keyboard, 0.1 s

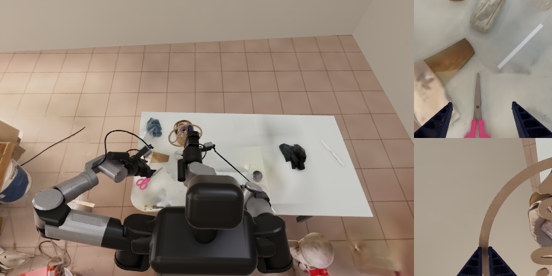R -68 1072 664, -2 20 98, -27 94 -20, 8. L -259 1153 484, 41 82 41, 71 0 -70, 65. Camera 1286, 1 87 49, 100 -2 0

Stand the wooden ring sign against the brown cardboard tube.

R> a2 f5 s1 j1 x8
